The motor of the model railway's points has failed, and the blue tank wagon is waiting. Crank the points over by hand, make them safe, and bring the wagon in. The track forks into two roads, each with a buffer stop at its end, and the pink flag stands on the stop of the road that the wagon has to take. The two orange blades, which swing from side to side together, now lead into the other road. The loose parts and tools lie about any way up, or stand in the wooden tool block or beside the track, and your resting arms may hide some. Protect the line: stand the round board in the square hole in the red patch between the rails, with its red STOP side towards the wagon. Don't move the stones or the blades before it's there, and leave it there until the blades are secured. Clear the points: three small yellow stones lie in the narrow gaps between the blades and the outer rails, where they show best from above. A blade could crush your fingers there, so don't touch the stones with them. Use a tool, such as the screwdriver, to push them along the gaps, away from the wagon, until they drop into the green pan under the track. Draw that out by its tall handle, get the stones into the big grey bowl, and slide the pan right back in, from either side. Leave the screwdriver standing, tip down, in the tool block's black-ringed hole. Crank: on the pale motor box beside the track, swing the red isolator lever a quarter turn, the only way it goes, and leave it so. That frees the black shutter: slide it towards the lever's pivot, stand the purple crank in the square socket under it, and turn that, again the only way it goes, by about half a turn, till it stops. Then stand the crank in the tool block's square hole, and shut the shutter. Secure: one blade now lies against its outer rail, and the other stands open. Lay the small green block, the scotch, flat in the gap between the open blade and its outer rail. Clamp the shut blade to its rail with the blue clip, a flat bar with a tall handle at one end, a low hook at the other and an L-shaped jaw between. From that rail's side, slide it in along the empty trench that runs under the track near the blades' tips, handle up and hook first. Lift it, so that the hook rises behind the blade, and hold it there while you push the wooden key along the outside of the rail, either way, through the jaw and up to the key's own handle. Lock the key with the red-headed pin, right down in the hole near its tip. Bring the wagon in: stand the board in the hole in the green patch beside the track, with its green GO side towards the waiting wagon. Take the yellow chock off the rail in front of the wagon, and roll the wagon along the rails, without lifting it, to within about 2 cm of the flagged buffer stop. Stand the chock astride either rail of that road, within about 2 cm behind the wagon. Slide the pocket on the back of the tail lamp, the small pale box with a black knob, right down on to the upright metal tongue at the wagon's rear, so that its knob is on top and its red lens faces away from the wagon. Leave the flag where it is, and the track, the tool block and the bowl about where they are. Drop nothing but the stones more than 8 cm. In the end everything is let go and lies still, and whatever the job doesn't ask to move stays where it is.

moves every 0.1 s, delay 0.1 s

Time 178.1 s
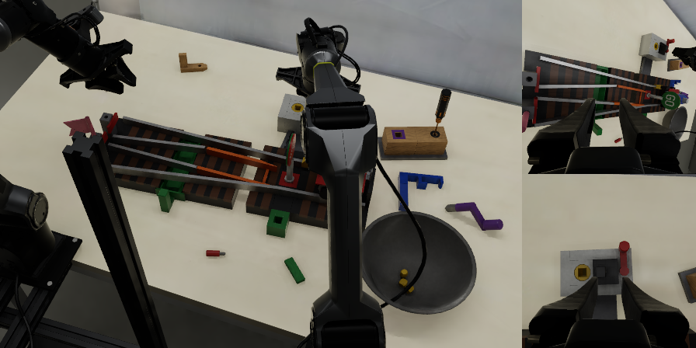C551 R527715471510589544594505467027 L432690451557580517582443494028

R524506474495524509500
R523507475495524509500
R523506475495524509500
R524505474495524509500
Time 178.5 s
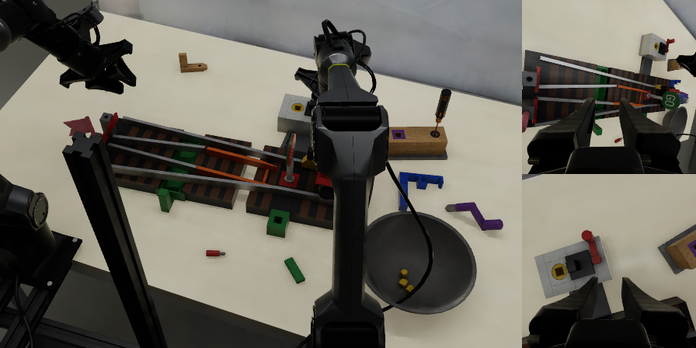C551 R535715464513592538582512444027 L432690451557580517582443494028

R525504473495524509500
R526503471495524509500
R526503470495523509500
R528502469495523508505
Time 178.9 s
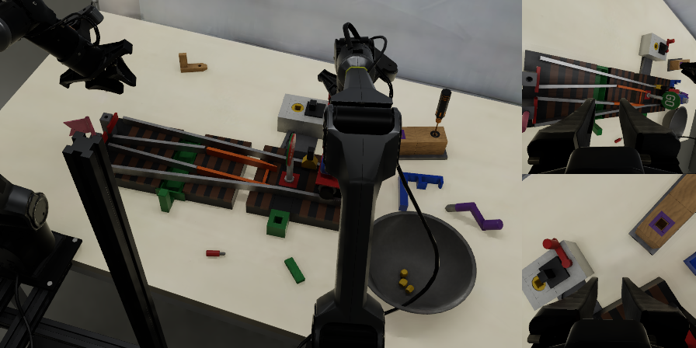C551 R544716455514594531561517422027 L432690451557580517582443494028

R529502468495523509505
R531502468495523509500
R532502467495523509500
R521503476495516506500
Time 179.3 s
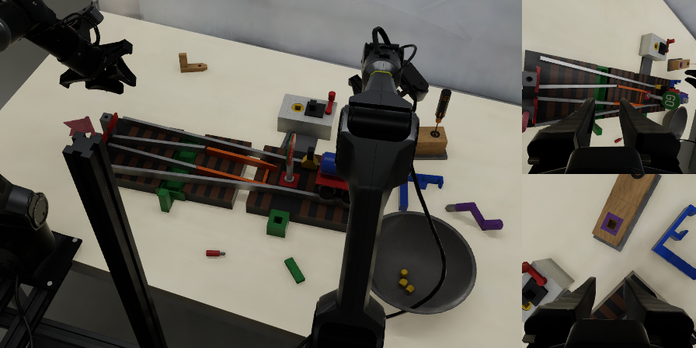C551 R554715446513596525538518409031 L432690451557580517582443494028

R522503476495515506500
R525504473495517507500
R522504476496515507500
R525505474495516507500
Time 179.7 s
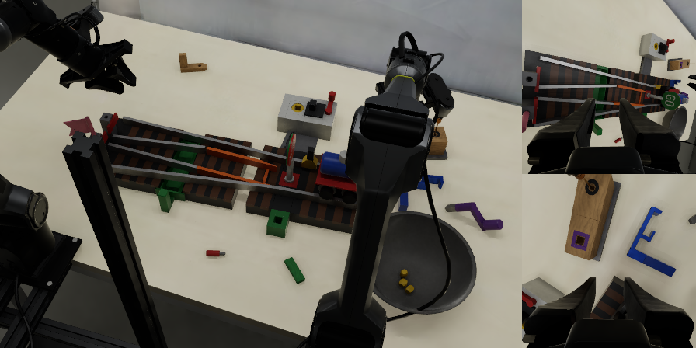C551 R563715440512597521521518404031 L432690451557580517582443494028

R527506473495516508500
R523506476495514507500
R524507474495516507505
R526509472495517508505
